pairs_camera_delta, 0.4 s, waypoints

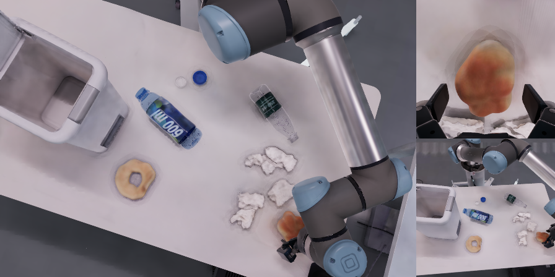R 229 240 1058, -9 5 99, -78 61 -10, 87. Camera 1116, 0 -15 -99

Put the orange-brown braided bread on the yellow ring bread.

position x=-1 y=+1 z=+7 rotation rx=+0.1 ry=+0.0 rz=+0.2
